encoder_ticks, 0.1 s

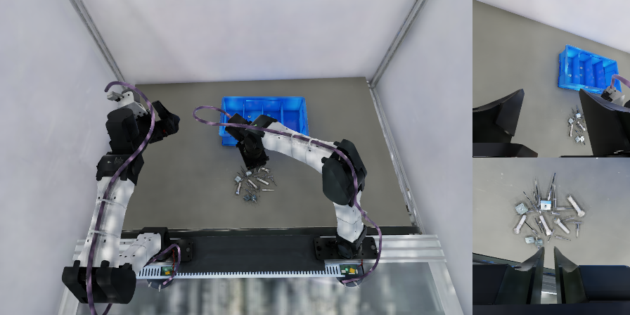R joints 49 114 97 -64 8 28, 261 -11 107, 19 6 -98, 35 -94 1, 14. L joints -2 56 59 -25 7 -23, 332 267 301, 92 -14 -37, 2 -92 39, 84. Camera -149 21 952, 47 3 -88, -1 -100 -4
2601,3343,3153,1322,2133,2365,14,2029,2685,2714,1766,2125,1791,84

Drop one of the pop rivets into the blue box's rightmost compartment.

2608,3348,3169,1301,2133,2372,14,2029,2685,2714,1766,2125,1791,84
